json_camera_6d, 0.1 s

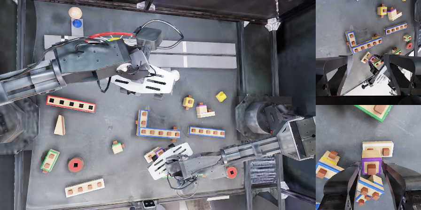R 10 175 828, -27 7 96, -82 50 -27, 31. L -24 -30 603, 19 21 96, 95 22 -24, 49. Camera 870, 27 -7 -96
{"right": {"position": [0.010, 0.175, 0.828], "rotation": [0.496, 0.865, 0.074, -0.824, 0.496, -0.274], "gripper": 0.031}, "left": {"position": [-0.024, -0.030, 0.603], "rotation": [0.259, -0.953, 0.157, 0.946, 0.217, -0.239], "gripper": 0.049}}

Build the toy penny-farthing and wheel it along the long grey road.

{"right": {"position": [0.010, 0.175, 0.828], "rotation": [0.498, 0.864, 0.077, -0.823, 0.499, -0.270], "gripper": 0.000}, "left": {"position": [-0.048, -0.050, 0.543], "rotation": [0.266, -0.964, -0.019, 0.904, 0.256, -0.343], "gripper": 0.050}}
